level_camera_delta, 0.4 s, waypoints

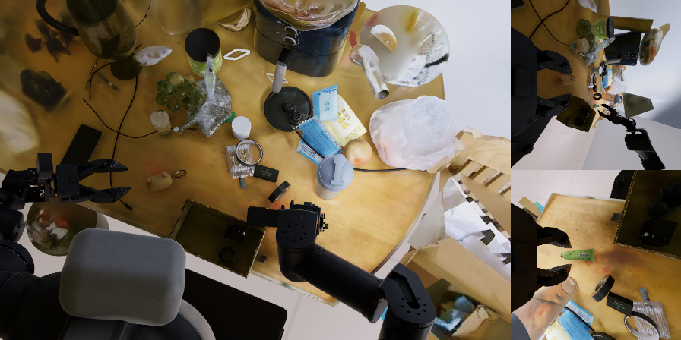R 143 1366 215, 19 97 12, 8 -14 99, 41. L -324 1283 315, 91 37 18, 24 -14 -96, 49. Camera 1410, 0 97 26, 100 0 0

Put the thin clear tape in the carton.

R482445525503464502501 L500500500500500500501
